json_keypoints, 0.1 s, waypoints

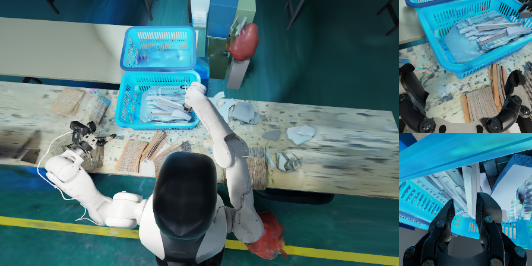R 590 65 178, 31 22 -93, -92 30 -24, 31. L 358 449 283, 89 -37 -27, -38 -93 4, 120. Camera 77 -45 1072, 35 2 -94, 8 -100 1
{"right": {"points": [553.2, 38.7, 289.5, 613.8, 57.6, 184.5, 566.2, 73.0, 172.4]}, "left": {"points": [251.5, 493.8, 315.3, 331.7, 384.3, 285.6, 384.5, 514.0, 280.4]}}

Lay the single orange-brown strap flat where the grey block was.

{"right": {"points": [528.7, 36.8, 325.8, 604.2, 45.6, 222.7, 524.4, 82.6, 206.3]}}
